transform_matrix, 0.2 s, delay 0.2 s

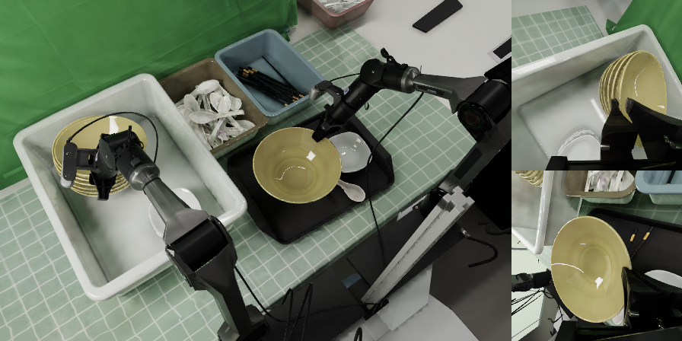R 302 -130 129, 12 56 -82, 34 -80 -50, 3. L 468 393 196, 47 31 -82, 82 -50 28, 20. Camera -155 372 1073, 42 -28 -86, -56 -83 0
right matrix: 0.933 0.340 0.116 0.302 0.222 -0.799 0.558 -0.130 0.283 -0.495 -0.821 0.129; gripper: 0.003
left matrix: 0.326 0.818 0.474 0.468 0.808 -0.501 0.309 0.393 0.490 0.282 -0.825 0.196; gripper: 0.020

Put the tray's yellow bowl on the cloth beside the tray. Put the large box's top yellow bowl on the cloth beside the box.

right matrix: 0.933 0.341 0.116 0.302 0.223 -0.799 0.558 -0.130 0.283 -0.495 -0.822 0.129; gripper: 0.000
left matrix: 0.317 0.822 0.473 0.474 0.811 -0.493 0.315 0.400 0.492 0.284 -0.823 0.186
